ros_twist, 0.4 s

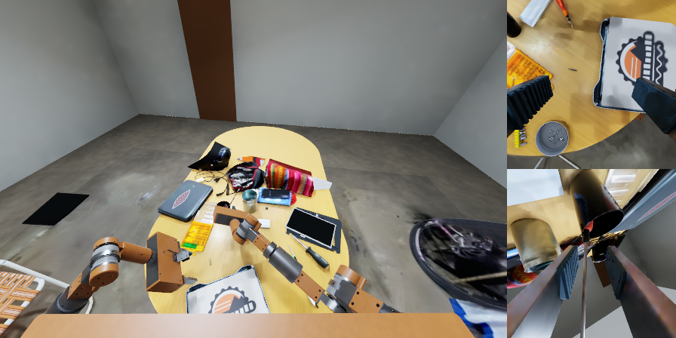R 599 109 136, 83 24 -50, -4 92 38, 30. L 315 218 165, 20 -43 -88, -91 -42 0, 88. Base. Camera 55 -1 820, 78 -1 -63, 0 -100 1

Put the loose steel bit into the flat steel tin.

right_twist: {linear: {x: -0.005, y: -0.002, z: 0.001}, angular: {x: 0.00, y: 0.00, z: 0.00}}
right_gripper: {position: 0.030}
left_twist: {linear: {x: 0.000, y: 0.000, z: 0.000}, angular: {x: 0.00, y: 0.00, z: 0.00}}
left_gripper: {position: 0.088}
cmd_vel: {linear: {x: 0.000, y: 0.000}, angular: {z: 0.000}}
